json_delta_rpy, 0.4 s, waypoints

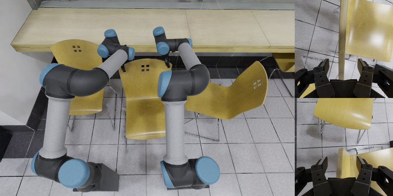R 784 -212 74, -9 -34 -94, -100 6 8, 56. L 752 141 59, -15 -19 -97, -95 -26 20, 56. Camera -81 -11 988, 51 -3 -86, -2 -100 2

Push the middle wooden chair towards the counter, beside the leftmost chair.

{"right": {"position": {"x": 1.4, "y": 3.6, "z": 9.9}, "rotation": {"roll": 0.0, "pitch": -0.1, "yaw": 0.0}}, "left": {"position": {"x": 1.1, "y": 2.6, "z": 8.3}, "rotation": {"roll": 0.0, "pitch": 0.1, "yaw": 0.0}}}
